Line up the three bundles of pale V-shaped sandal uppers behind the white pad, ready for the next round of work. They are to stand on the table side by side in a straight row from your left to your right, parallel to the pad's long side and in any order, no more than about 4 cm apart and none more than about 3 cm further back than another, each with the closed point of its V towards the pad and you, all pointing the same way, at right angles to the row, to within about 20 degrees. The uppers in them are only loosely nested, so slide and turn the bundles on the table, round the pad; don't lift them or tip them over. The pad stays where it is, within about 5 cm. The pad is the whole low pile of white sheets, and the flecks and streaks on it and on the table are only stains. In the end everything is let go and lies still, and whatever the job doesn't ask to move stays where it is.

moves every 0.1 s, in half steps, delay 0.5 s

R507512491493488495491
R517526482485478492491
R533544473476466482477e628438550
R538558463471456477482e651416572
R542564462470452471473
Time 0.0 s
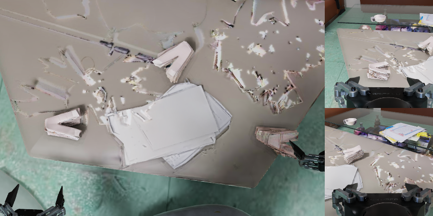C575 R588746307462557573589502545103e608702163 L425744272504557582600502494104e466705133

R544566462472454469481
R538572465477454468472
R534580465479454468481
R514570478485472481487e550456581
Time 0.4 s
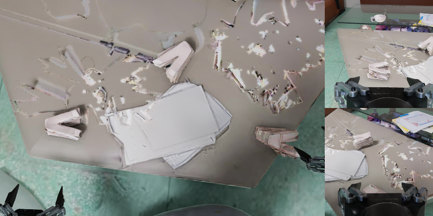C575 R590752302454569556578501562085e625695170 L425744272504557582600502494104e466705133

R497560495493490491495e528480557
R495534495
R498510498
hold
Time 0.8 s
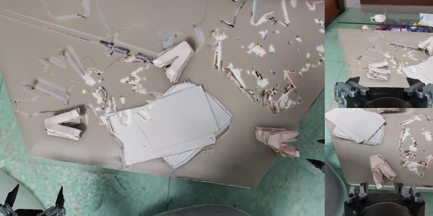C575 R598765295458587526552500586053e647680188 L425744272504557582600502494104e466705133

hold
hold
hold
R504518511500486500500
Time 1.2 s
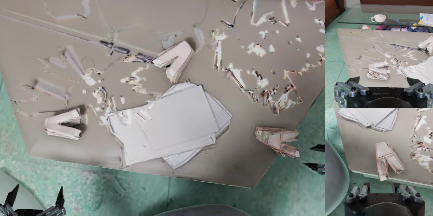C575 R598775294462591518544501590044e653675200 L425744272504557582600502494104e466705133

R507534521500474500500
R499558520498484500500
R482576511
R475572504
R477558506
R481544507
R485534504
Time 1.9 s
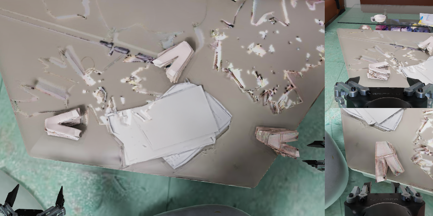C575 R598779297460591514534500594044e655675207 L425744272504557582600502494104e466705133

R493516503500500500460
R498504500500500500460
R500500502500500500469
R498500498500500500478
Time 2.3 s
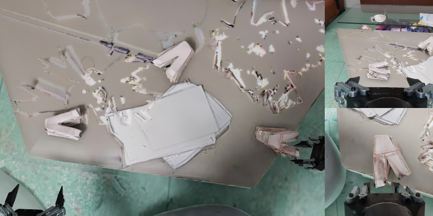C575 R594793299460591513533501594044e656678217 L425744272504557582600502494104e466705133

R498500498500500500478
R498500498500500500478
hold
hold
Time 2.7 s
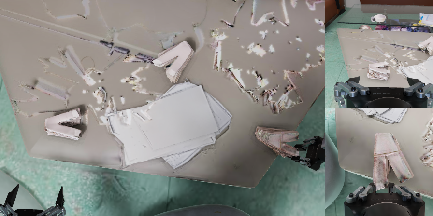C575 R593796299460591513533501594023e656681219 L425744272504557582600502494104e466705133

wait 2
R491500517500492500490
R484500538500482500490
R475498569502472502490
R468500590504468503490
R463504606504466501490
R500500500500500500490
R500500500500500500490
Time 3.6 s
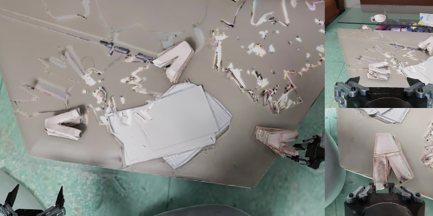C575 R592796300460591510529502596024e655682222 L425744272504557582600502494104e466705133

R512502476496494497490
R506502487
R505504491
R503502494
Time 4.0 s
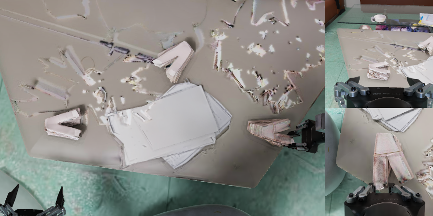C575 R589795309458591503512503599024e654686232 L425744272504557582600502494104e466705133

R503502494
R503498496502500490490
R502496498505500483490
R496496501505498483490
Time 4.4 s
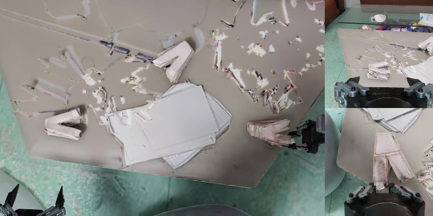C575 R589794307459591502511503599024e654685232 L425744272504557582600502494104e466705133

R493496507504496486490
R489498519503492494490
R484500528500490500490
R487502530500490500490
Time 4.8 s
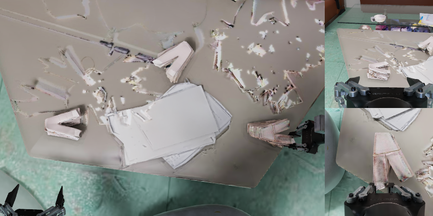C575 R590794307463593503511501599023e654685232 L425744272504557582600502494104e466705133

R489502533500490500490
R495504519
R500504510
R504504503
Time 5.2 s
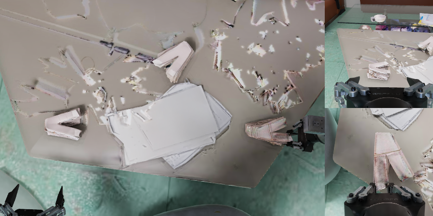C575 R588794310470595504507498600022e654686235 L425744272504557582600502494104e466705133

R504504503
R504504503
R504504503
R504504503
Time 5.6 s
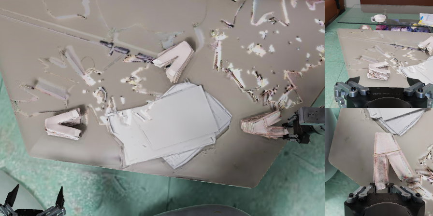C575 R586794314470595502501499600022e651691239 L425744272504557582600502494104e466705133

R504502503
R504502503
R504504503
R504504503
R504502503
R504502501
R504504515502494500490
R504504529502488500490
R501504557500482498490
R500504581500478498490
R491504596502476500490
R489506595504476499490
R482508592504476499490
R478510588502474498490
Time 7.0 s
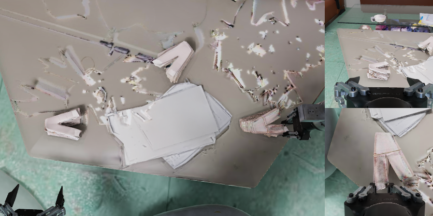C575 R586793317469595499493499600022e649693242 L425744272504557582600502494104e466705133

R474510589502474500490e441502594
R471510584502474500490e441490594
R471510584502474498490
R469510580500474498490
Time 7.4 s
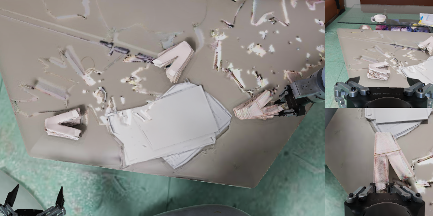C575 R582793333470595492472499596022e639702257 L425744272504557582600502494104e466705133

R475510567502480500490
R482510552502486500490e448476559
R494510527e476478535
R498510516
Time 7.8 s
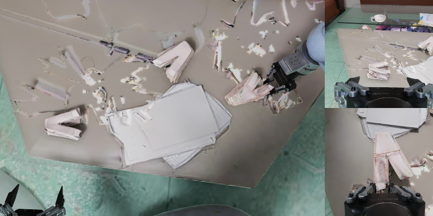C575 R575793349472595486452498588022e627703274 L425744272504557582600502494104e466705133

R501510504
R501510504
R501510504
R501510504
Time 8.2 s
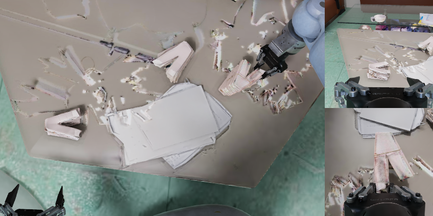C575 R570793360475595482439498579022e615701287 L425744272504557582600502494104e466705133

R501510504
R501510504
R501510504
R501510504
R501510504
R502510502
R502510502
R501510504500502500519
R501510504500502500519
R502508500500502498515
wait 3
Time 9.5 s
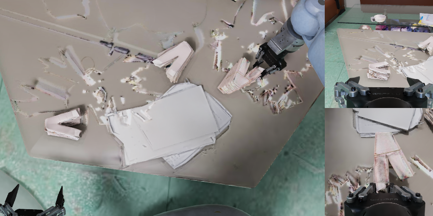C575 R570793361474595482439498579023e614700288 L425744272504557582600502494104e466705133

hold
R507474505
R513448508
R513410520
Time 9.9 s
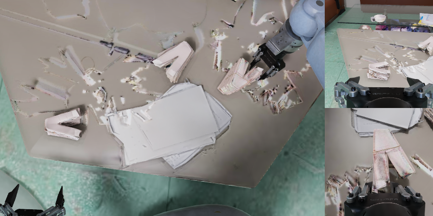C575 R570794361475595483440499580040e613700289 L425744272504557582600502494104e466705133

R508390524e532444513
R466396535501500506512e505436535
R434414536497500506512
R403438536493500505520
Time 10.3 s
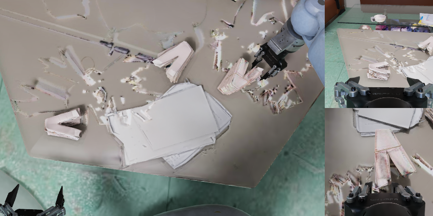C575 R571792361476595482440499580040e614699289 L425744272504557582600502494104e466705133

R399454539493500505514
R397470539491500505520
R401480539491502505514e384456555
R401498539497504504519
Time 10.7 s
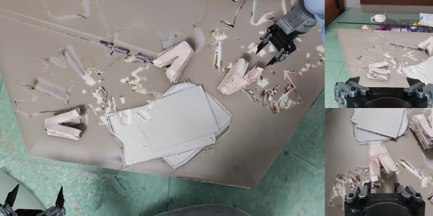C575 R568772366473594482440498580047e616689293 L425744272504557582600502494104e466705133

R405512540502508502513
R411548527510514502514
R422576522518518499508
R455584501519514497505
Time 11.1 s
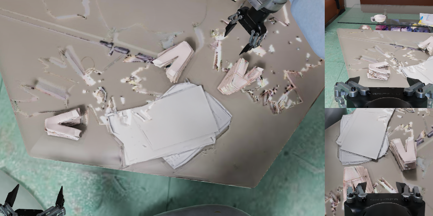C575 R544763373468592476439500580070e599680305 L425744272504557582600502494104e466705133

R469570493517510497500
R489536492509504497500e522512491
R491510491
R498496502
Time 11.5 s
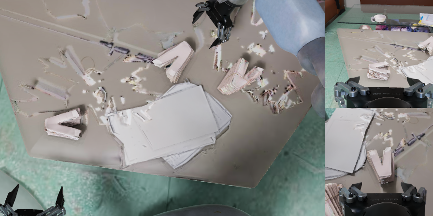C575 R524769381464592484446494584089e583680309 L425744272504557582600502494104e466705133

R500496502
hold
hold
hold
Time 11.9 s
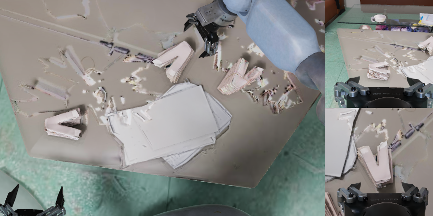C575 R519781380466594495452487587092e587685307 L425744272504557582600502494104e466705133

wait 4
R488524498500498500500
R476546496500496500500
R475564492
R484566498
R492554499
R496542497
R502524500500500498460
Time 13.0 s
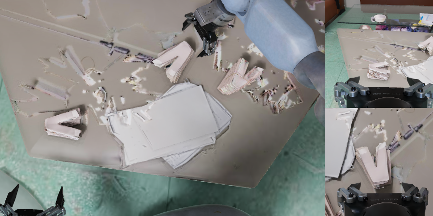C575 R517783381465594495451486586092e584686307 L425744272504557582600502494104e466705133

R504510501500500498460
R504502501500500500460
R502502500500500500460
R502502500500500500460
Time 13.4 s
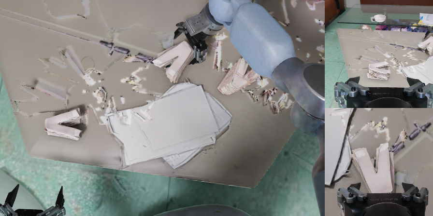C575 R512794380465594494450487585092e574690306 L425744272504557582600502494104e466705133

R502502500500500500460
hold
hold
hold
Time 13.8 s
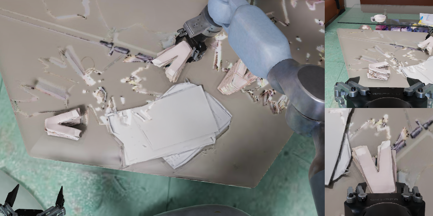C575 R512795380466594494450487585066e572691306 L425744272504557582600502494104e466705133

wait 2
R496502499500510500490
R494500501500520500490
R488500496500530500490
R485500490500538502490
R481500481500538502490
R480502475500538502490
R476502470500536502490
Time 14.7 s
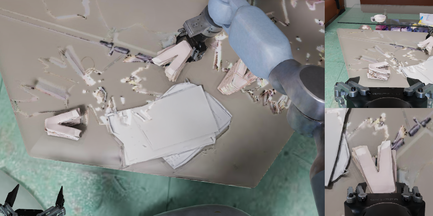C575 R513796380466594496455487588065e574691305 L425744272504557582600502494104e466705133

R477502468498536502490
R477502466498538502490
R477502466499538504490
R477502464499538504490
